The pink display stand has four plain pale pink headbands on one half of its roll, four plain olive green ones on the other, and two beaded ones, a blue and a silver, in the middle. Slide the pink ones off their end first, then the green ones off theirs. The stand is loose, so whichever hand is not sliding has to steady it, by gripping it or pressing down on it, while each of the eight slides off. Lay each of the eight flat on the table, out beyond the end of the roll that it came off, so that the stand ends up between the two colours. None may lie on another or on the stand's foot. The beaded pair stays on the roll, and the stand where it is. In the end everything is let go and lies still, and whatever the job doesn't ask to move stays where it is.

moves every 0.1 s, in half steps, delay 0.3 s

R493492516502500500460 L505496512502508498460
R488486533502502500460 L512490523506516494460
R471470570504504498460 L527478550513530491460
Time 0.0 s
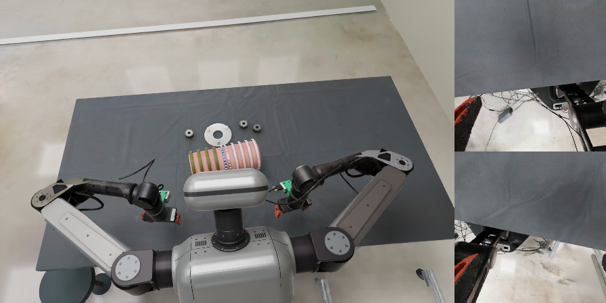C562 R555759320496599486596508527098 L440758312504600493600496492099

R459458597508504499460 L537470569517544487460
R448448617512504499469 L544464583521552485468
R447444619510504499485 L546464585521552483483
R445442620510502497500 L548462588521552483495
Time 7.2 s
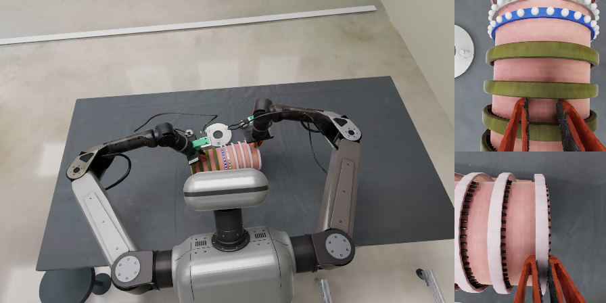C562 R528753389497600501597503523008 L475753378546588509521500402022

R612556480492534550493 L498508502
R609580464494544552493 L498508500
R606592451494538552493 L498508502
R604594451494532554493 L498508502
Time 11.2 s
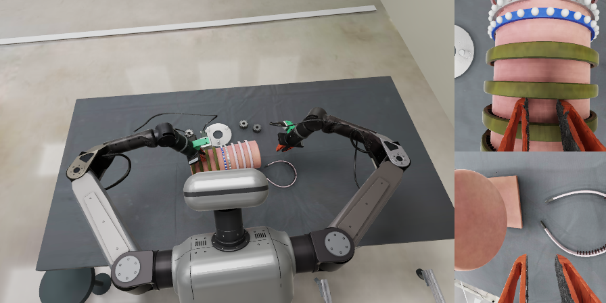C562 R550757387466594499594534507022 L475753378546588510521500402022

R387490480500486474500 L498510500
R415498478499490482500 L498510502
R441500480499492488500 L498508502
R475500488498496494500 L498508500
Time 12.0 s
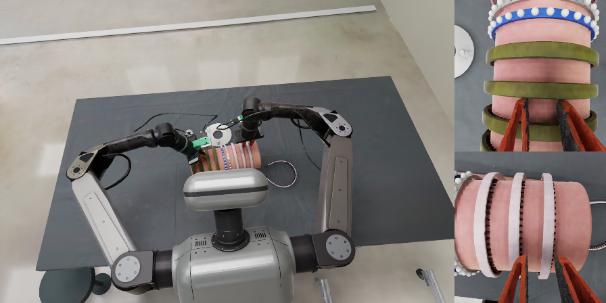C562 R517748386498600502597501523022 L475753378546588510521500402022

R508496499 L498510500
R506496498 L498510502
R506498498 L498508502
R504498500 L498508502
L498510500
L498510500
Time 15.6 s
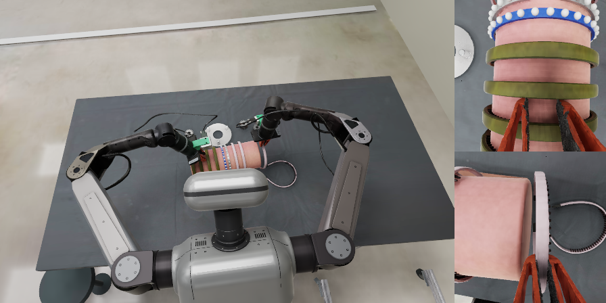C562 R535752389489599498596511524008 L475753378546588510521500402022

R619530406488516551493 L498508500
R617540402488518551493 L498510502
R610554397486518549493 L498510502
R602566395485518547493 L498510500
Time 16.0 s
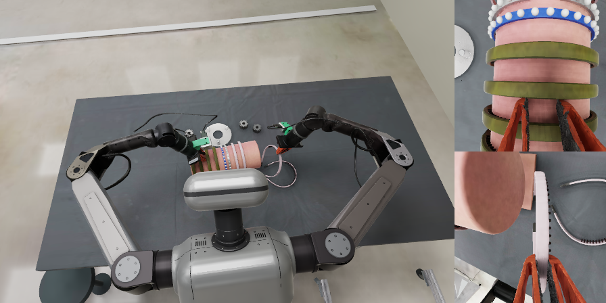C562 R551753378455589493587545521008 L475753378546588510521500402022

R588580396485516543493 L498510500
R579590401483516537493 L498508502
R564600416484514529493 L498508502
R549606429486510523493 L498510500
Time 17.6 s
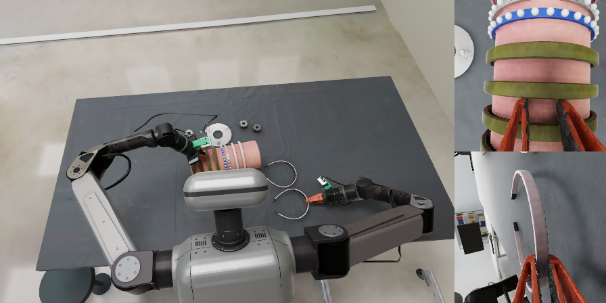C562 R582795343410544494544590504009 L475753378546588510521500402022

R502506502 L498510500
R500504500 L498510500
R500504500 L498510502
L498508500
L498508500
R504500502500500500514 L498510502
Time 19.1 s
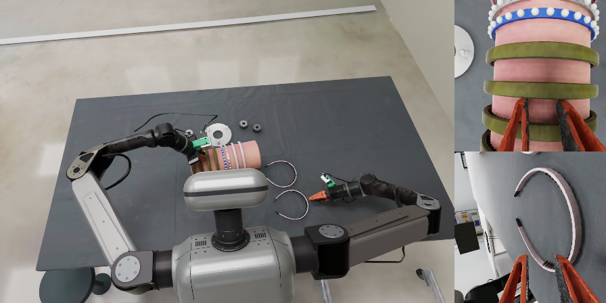C562 R585791343413548492548588503021 L475753378546588510521500402022

R399398595517488463500 L498508502
R393400593515484463500 L498510502
R391402589513484463500 L498508500
R389402588511484461500 L498508500
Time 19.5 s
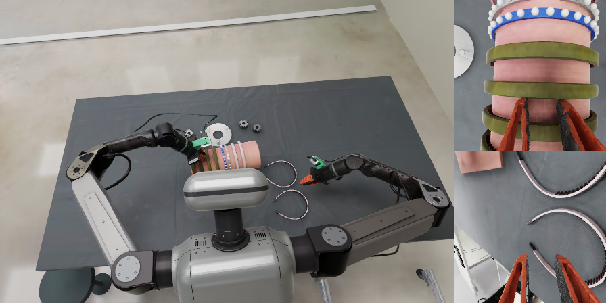C562 R573776359433574494574568504021 L475753378546588510521500402022

R388404584511484459500 L498508502
R386406586511484457500 L498508502
R385418568509486461500 L498508500
R380430552507488464500 L498508500
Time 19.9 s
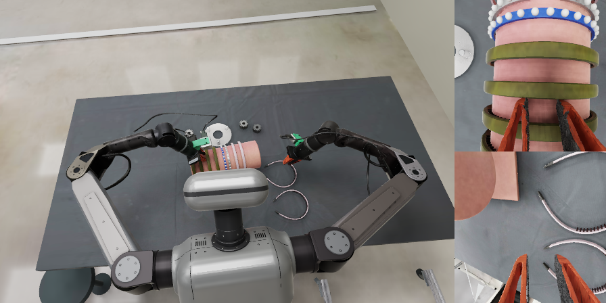C562 R558762373454588494588547510021 L475753378546588510521500402022

R380458518504488470500 L498508502
R378480491504490474500 L498508500
R386494474502490478500 L498508500
R392502470501490480500 L498508500
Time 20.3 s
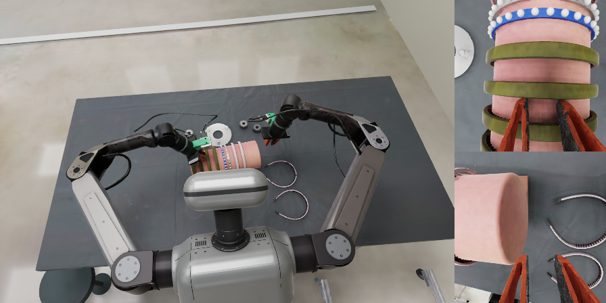C562 R537748389483598499597517516021 L475753378546588510521500402022

R422502474499494486500 L498508500
R445500478499494490500 L498508502
R477498486499498492500 L498508502
R497498492 L498508500
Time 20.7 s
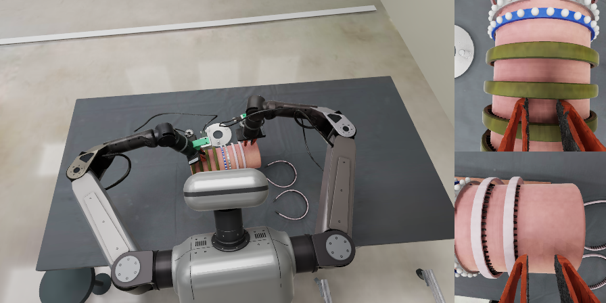C562 R518747388495600501598505519021 L475753378546588510521500402022

R506496494 L498510500
R510496495 L498508500
R510496497 L498508502
R510496497 L498508502
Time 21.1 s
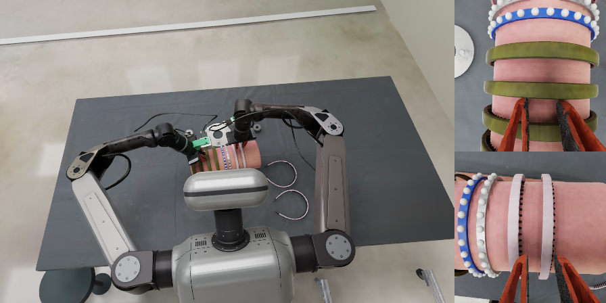C562 R510748385498600502598502522021 L475753378546588510521500402022

R508496497 L498508502
R504498498 L498508500
L498508500
L498510500
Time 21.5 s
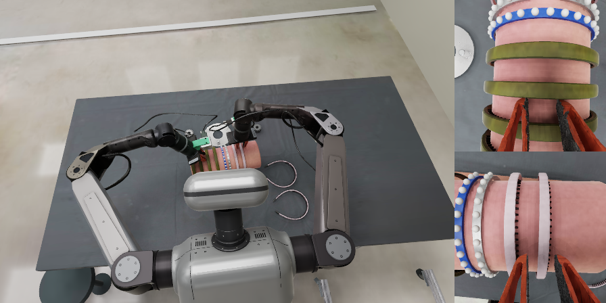C562 R511748385499600501598501521021 L475753378546588510521500402022

L498508502
R502506498 L498508502
R504512498 L498510500
R504522500 L498508500
R502530500 L498508502
R500526498 L498508502
R500520498 L498508502
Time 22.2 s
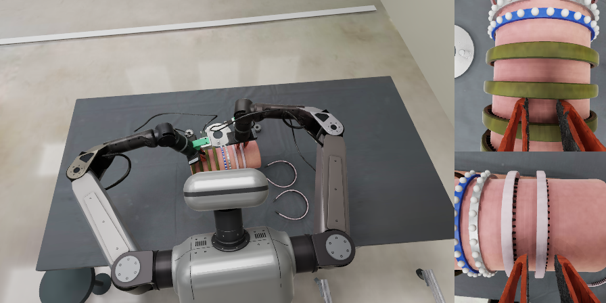C562 R511748385500600501598500521021 L475753378546588510521500402022

R500510500 L498510500
R500506500 L498510500
L498508502
L498508502
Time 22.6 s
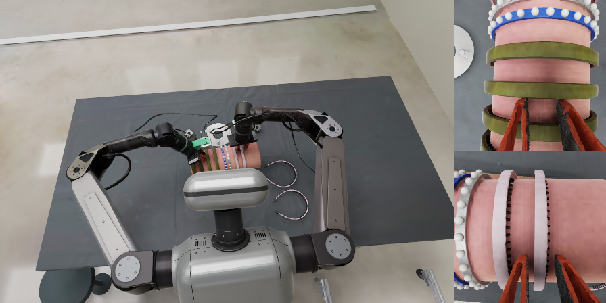C562 R512753385500600501598500521021 L475753378546588510521500402022

L498508500
L498508500
L498508502
L498510500
R500502500500500500479 L498510500
R500502500500500500479 L498508502
R498502498498498500491 L498508500
R496502498498498500493 L498510500
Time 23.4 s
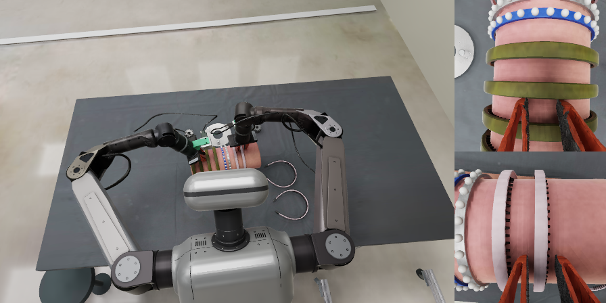C562 R512753385500600501598500521015 L475753378546588510521500402022

R496500496498500500493 L498510502
R498500498500500500494 L498508502
R500500498 L498510500
R502500500 L498510500
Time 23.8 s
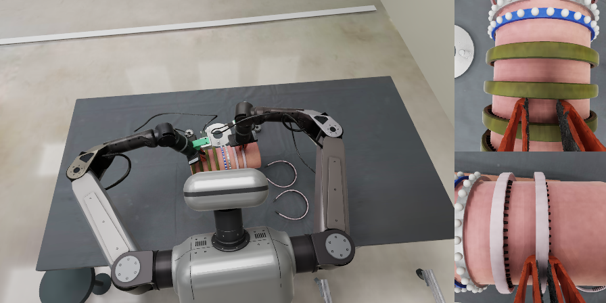C562 R512753385500600501598500521008 L475753378546588510521500402022

R516496503 L498508502
R530492506 L498508502
R559492512 L498508500
R585490520 L498510500
R602490525500504502494 L498510500
R608492526500504506494 L498508500
R613492524497508518493 L498508500
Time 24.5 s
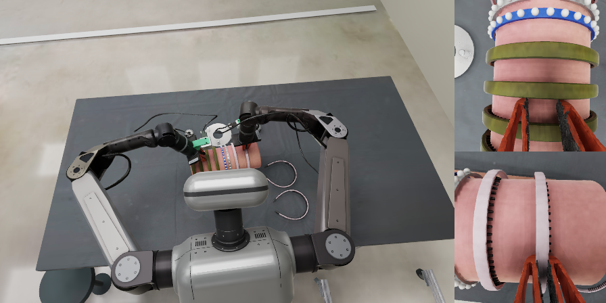C562 R515753386499600501597501522008 L475753378546588510521500402022

R617492522496510528493 L498510502
R635496522498522534493 L498510502
R647500514495534540493 L498510500
R660508503497542542493 L498510500
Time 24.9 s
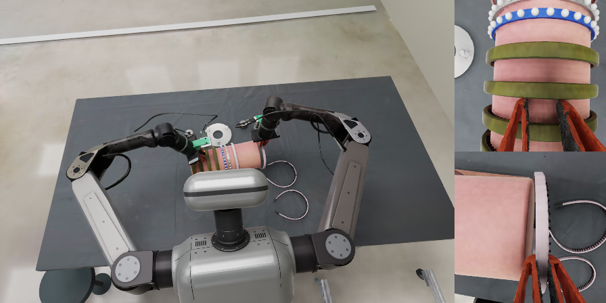C562 R532752389492600498597508524008 L475753378546588510521500402022

R669514498499548540493 L498510502
R671524486501548540493 L498510502
R668530478503548542493 L498510500
R663542465505550542493 L498508500
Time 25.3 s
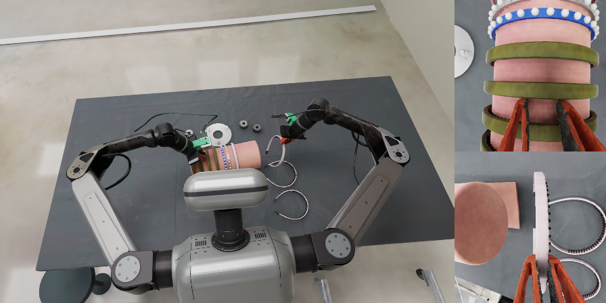C562 R554753391464593499593536509008 L475753378546588510521500402022

R659552457507552543493 L498510500
R648570448507550539493 L498510500
R640584444507548537493 L498510502
R610602444506540530493 L498508500
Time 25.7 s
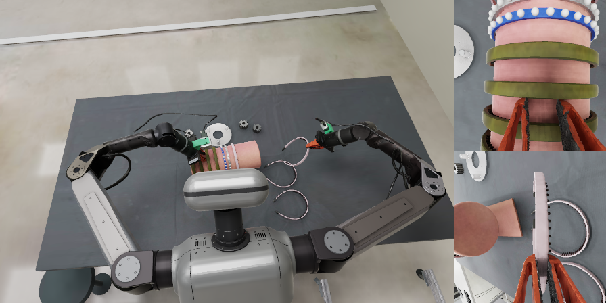C562 R584758388434573519571569486008 L475753378546588510521500402022

R588614450502534524493 L498510500
R551616458497520516493 L498510500
R527614464495510512493 L498510502
R506594476497502508493 L498508500
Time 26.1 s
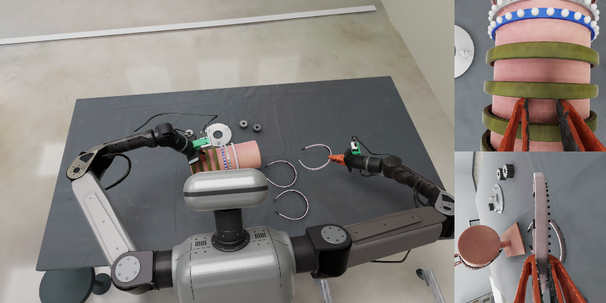C562 R608772381427550547545587478008 L475753378546588510521500402022

R499580484496500506493 L498510500
R497562488 L498510500
R493548491 L498510502
R490528495 L498508500
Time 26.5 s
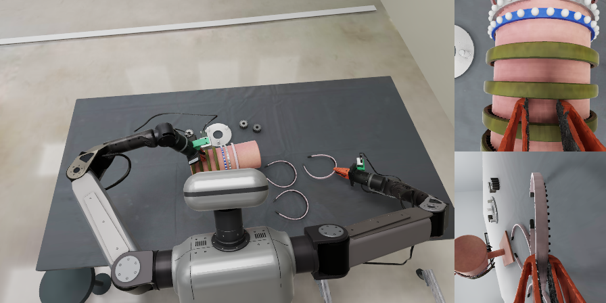C562 R615787377428544553536590475008 L475753378546588510521500402022

R490516499 L498510500
R492508499 L498510502
R494506502 L498510500
R494504502 L498510500
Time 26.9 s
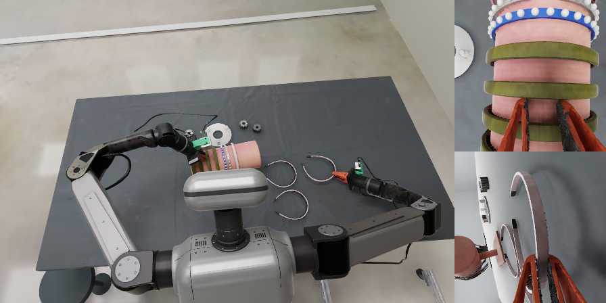C562 R616795375428544553536590474009 L475753378546588510521500402022

R494504502 L498510500
R494504502 L498510500
R496502502 L498510502
L498510500
L498510500
L498508500
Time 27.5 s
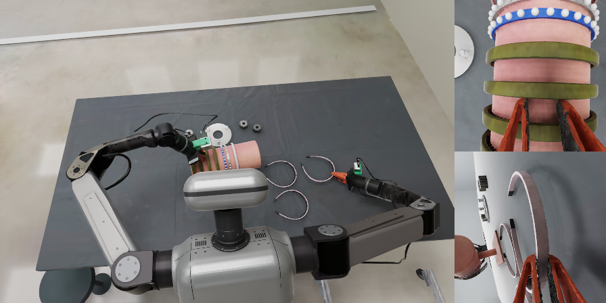C562 R615796375427545552536590474008 L475753378546588510521500402022

R502498498500500500515 L498510500
R506496496500500500515 L498510500
R515484489502500502511 L498508502
R523470486 L498508502
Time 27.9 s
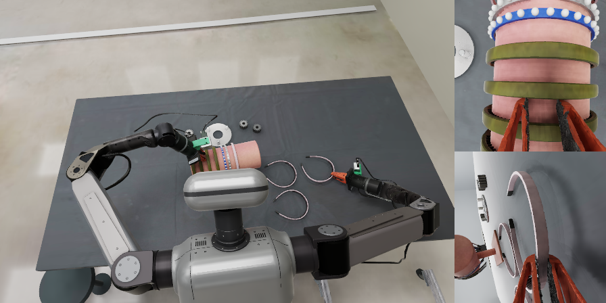C562 R615797375427545552537589474010 L475753378546588510521500402022

R517446487500500498500 L498510500
R511424493500498494500 L498508500
R473408510501490486500 L498508502
R444406524500486476500 L498510500
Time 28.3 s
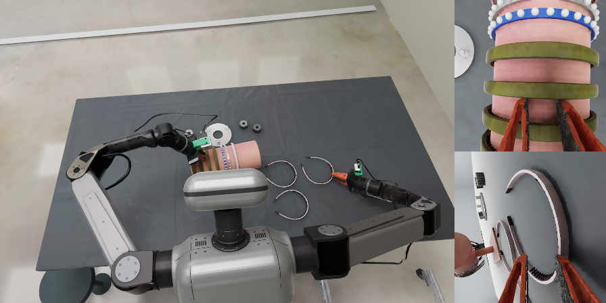C562 R616796373427546551538589473022 L475753378546588510521500402022

R411402536502480472500 L498508500
R395402541502476468500 L498508500
R385404544504472466500 L498510500
R378408546505470464500 L498510502
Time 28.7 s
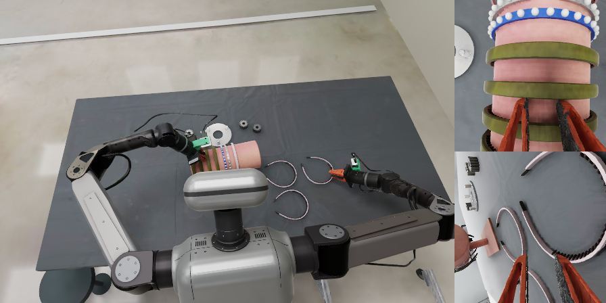C562 R608785372431560541552580471022 L475753378546588510521500402022

R371412543502466466500 L498508502
R365414541500466466500 L498508500
R365416541498468466500 L498508500
R361418538498466466500 L498508502
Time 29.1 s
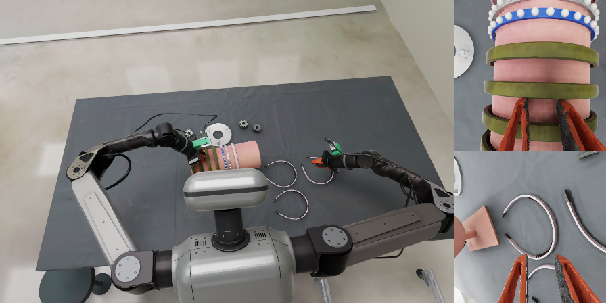C562 R587772378443577528575563478022 L475753378546588510521500402022

R359420536497466464500 L498508502
R357422534495466464500 L498508500
R360430530494468466500 L498508500
R362436522494472468500 L498508500
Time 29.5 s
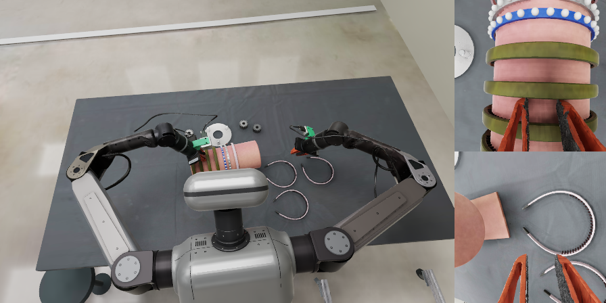C562 R567761383458589516589544489022 L475753378546588510521500402022

R367458505496476474500 L498508500
R372476491498480478500 L498508500
R383492478495484482500 L498508500
R388500472495486484500 L498508500
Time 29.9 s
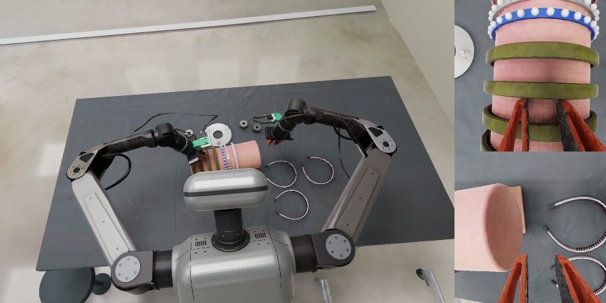C562 R539748389481598506598518507022 L475753378546588510521500402022

R396504473495486484500 L498508500
R402504473495486484500 L498508500
R427504477497490488500 L498508502
R449502480497494492500 L498508502
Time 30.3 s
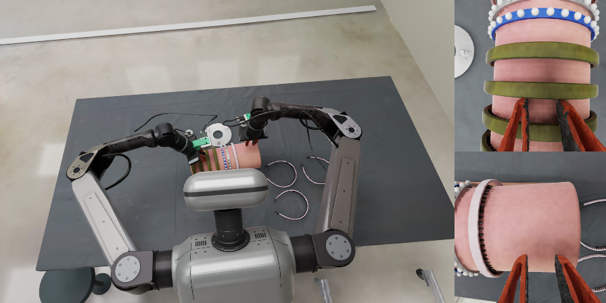C562 R520747387491600503599509514022 L475753378546588510521500402022

R481500489496498494500 L498508500
L498508500
R510498499 L498508500
R512498501 L498508500
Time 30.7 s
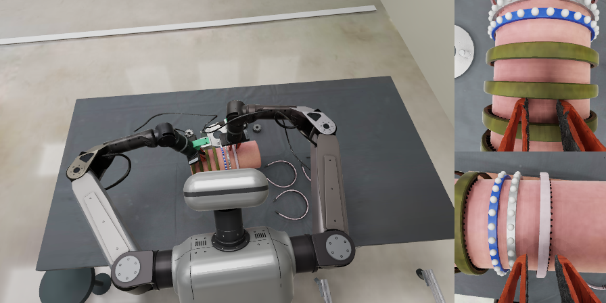C562 R503748383498600502598502522022 L475753378546588510521500402022

R514498501 L498508502
R510498501 L498508502
R506500500 L498508500
R504500500 L498508500
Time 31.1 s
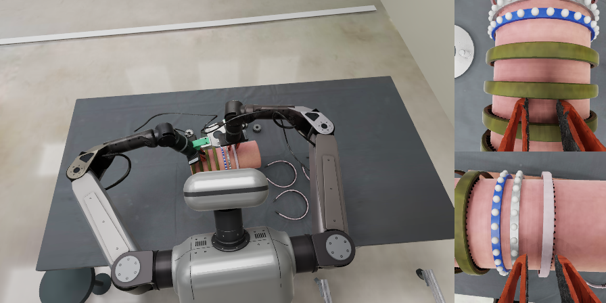C562 R503748383499600501598501522022 L475753378546588510521500402022

L498508502
L498508500
L498508500
L498508502
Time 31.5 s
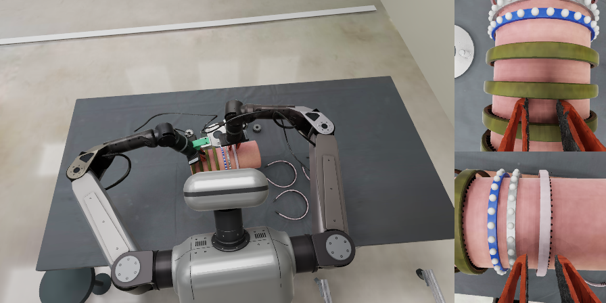C562 R504748383499600501598500522022 L475753378546588510521500402022

R502506500 L498508500
R504514500 L498508500
R504522500 L498508500
R502528500 L498508502
R500526498 L498508500
R498520498 L498508500
R498512500 L498508502
R498506500 L498508502
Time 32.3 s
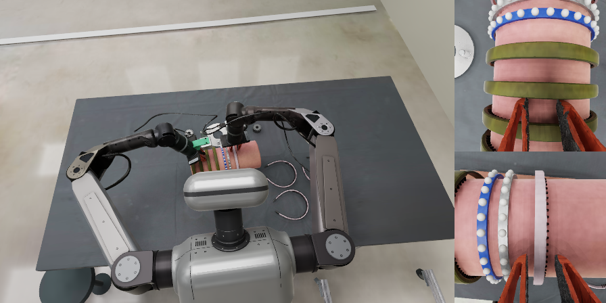C562 R505751383500600500598500521022 L475753378546588510521500402022

L498508500
L498508500
L498508500
L498508500
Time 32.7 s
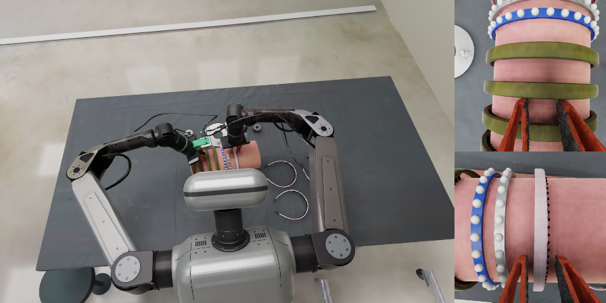C562 R505753383500600500598500521022 L475753378546588510521500402022

L498508500
L498508502
R498502500500500500478 L498508502
R498502500500500500478 L498508500
R498502496500500500491 L498508500
R498502496500500500493 L498508500
R498502498500500500493 L498510500
R498502498498500500493 L498510502
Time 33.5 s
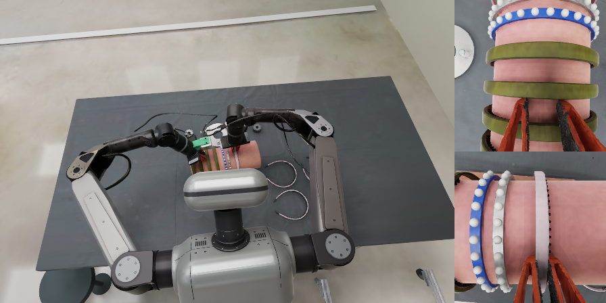C562 R505753384500600501598500521008 L475753378546588510521500402022

R500500498 L498508502
R502500500 L498508500
R518496503 L498510500
R534492506 L498510500
R565492513 L498508500
R591490520 L498508502
R608490526 L498510502
R612490526 L498510500
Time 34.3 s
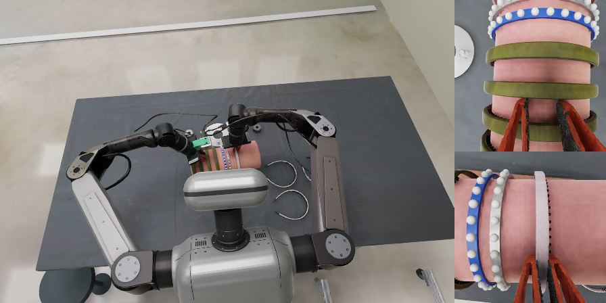C562 R507753384499600500598501522008 L475753378546588510521500402022

R612492526500504504493 L498508500
R612492526499504512493 L498508500
R621492517496510524493 L498510500
R626492509494514532493 L498510500
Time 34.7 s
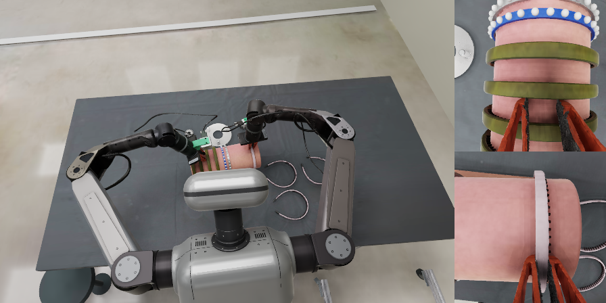C562 R524752387498600500597502523008 L475753378546588510521500402022

R641496488495520536493 L498508500
R651500467495526536493 L498510500
R660506447495530536493 L498510500
R661512441496532534493 L498510500
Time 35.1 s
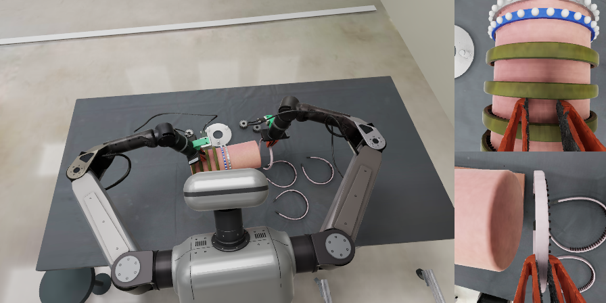C562 R543752388479598497596521521008 L475753378546588510521500402022

R657518433498532534493 L498508500
R653522429498532534493 L498508500
R650528422498532534493 L498510500
R646534418500534534493 L498510500
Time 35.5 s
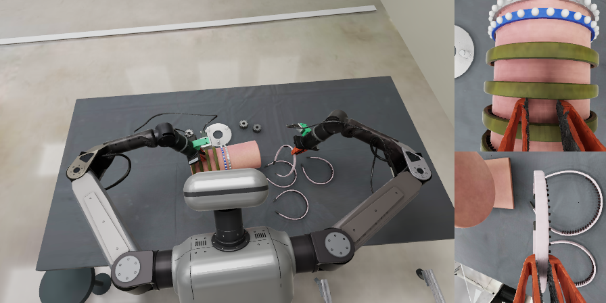C562 R567754378453588499588547507008 L475753378546588510521500402022

R642544414500534532493 L498510500
R637552409498532532493 L498508500
R627564409498530530493 L498510500
R617574406498528528493 L498510500
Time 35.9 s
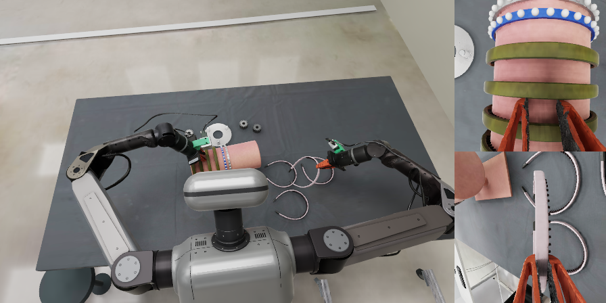C562 R588758366433574507574567498008 L475753378546588510521500402022

R594588412494524524493 L498510500
R576596421492518522493 L498510500
R548600441493510516493 L498508500
R525604458493504512493 L498508500
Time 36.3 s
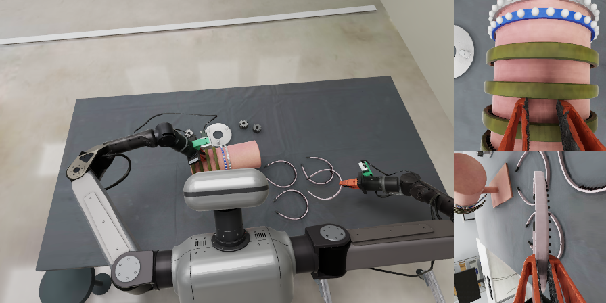C562 R611768352420554525554584492008 L475753378546588510521500402022

R508590476497500508493 L498510500
R501580488498500506493 L498508500
R500566494 L498508500
R496550498 L498508500
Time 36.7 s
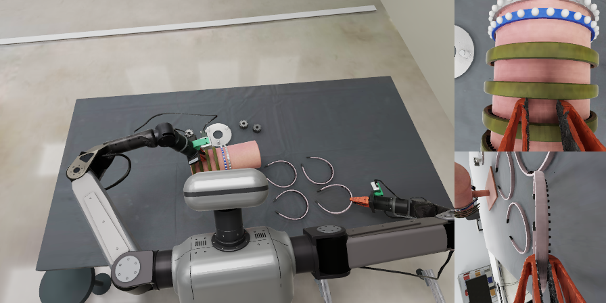C562 R625786340417546532543589485008 L475753378546588510521500402022

R494526502 L498510500
R494514502 L498510500
R496508504 L498508502
R498506504 L498508500
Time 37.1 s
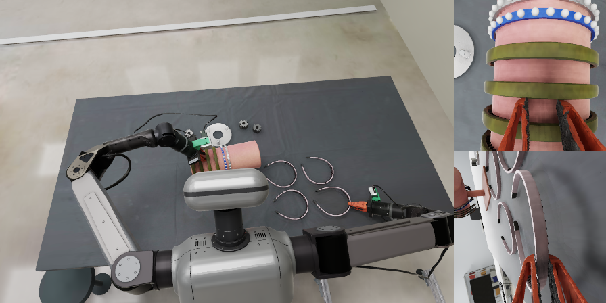C562 R626795339416544532541590484009 L475753378546588510521500402022

R500506504 L498508500
R498506504 L498508500
R498504504 L498510500
R500502504 L498510500
L498508500
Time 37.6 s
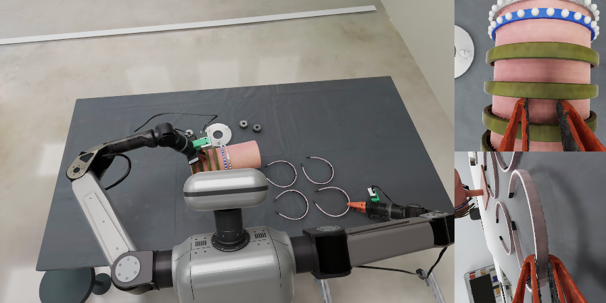C562 R625796339416544532541590484009 L475753378546588510521500402022

L498508500
L498508500
L498508500
L498508500
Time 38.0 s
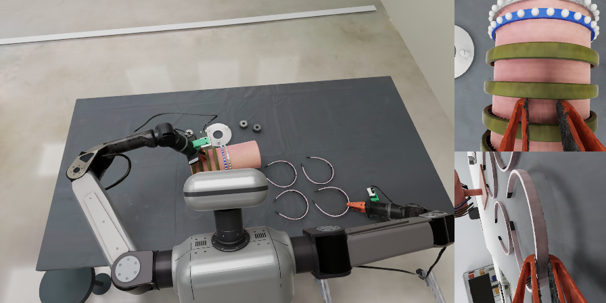C562 R625797339416545531542590484009 L475753378546588510521500402022

R506498500500500500514 L498500500
R508498499500500500514 L498494500
R517482493500500502510 L498474500
R523468488 L498454500
R512442495504496502500 L498442502500496500500
R502422502506492498500 L496446502500492502500
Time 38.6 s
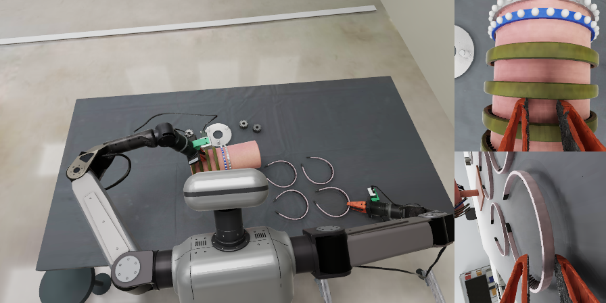C562 R626798339417546532544589484020 L475753378546588510521500402022

R462412527518480495500 L492464495494480506500
R432414549527470490500 L490476495489466507500
R403414567535460488500 L488486495487460509500
R388416576539454489500 L490490495487458509500
